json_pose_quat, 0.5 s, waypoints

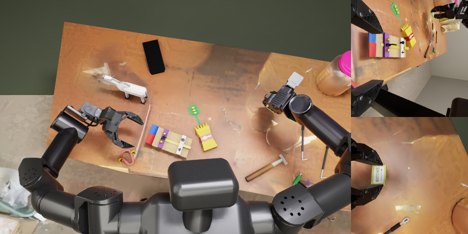R 485 -403 75, 20 -17 -96, -64 -77 0, 44. L 332 192 130, -30 -81 -51, -94 35 0, 99. Camera 13 58 1315, 32 -1 -95, -1 -100 1
{"right": {"position": [0.485, -0.403, 0.075], "rotation": [0.046, 0.932, -0.337, 0.126], "gripper": 0.044}, "left": {"position": [0.332, 0.192, 0.130], "rotation": [0.408, 0.495, -0.712, 0.284], "gripper": 0.099}}

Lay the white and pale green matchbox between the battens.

{"right": {"position": [0.432, -0.257, 0.120], "rotation": [0.006, 0.990, -0.047, 0.135], "gripper": 0.039}, "left": {"position": [0.331, 0.192, 0.129], "rotation": [0.409, 0.495, -0.712, 0.284], "gripper": 0.100}}
